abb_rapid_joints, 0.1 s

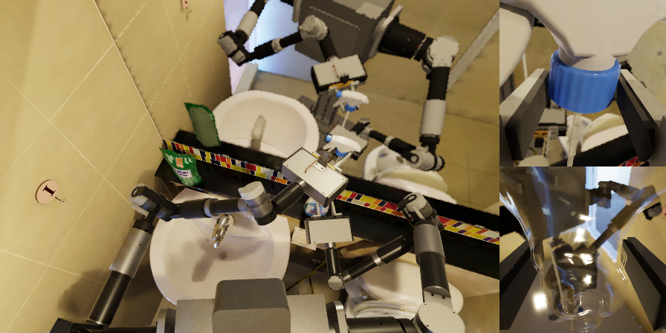R joints -33 66 -41 -111 124 -116 117, 443 -274 164, 97 3 22, -3 100 0, 42. L joints 2 108 142 89 -26 -69 128, 449 -261 456, 64 -75 -13, -74 -66 13, 33. Camera 29 -2 1153, 49 -1 -87, -4 -100 -1
T_ROB_R: MoveAbsJ [-32.8,65.8,-40.6,-111.2,123.8,-115.5,116.7], vmax, fine, tool0;
T_ROB_R: g_MoveTo 41.9;
T_ROB_L: MoveAbsJ [1.5,107.9,141.9,88.6,-26.0,-68.8,128.5], vmax, fine, tool0;
T_ROB_L: g_MoveTo 33.3;

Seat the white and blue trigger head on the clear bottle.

T_ROB_R: g_MoveTo 35.2;
T_ROB_L: MoveAbsJ [1.0,108.3,141.6,88.1,-27.4,-70.1,128.6], vmax, fine, tool0;
T_ROB_L: g_MoveTo 28.2;
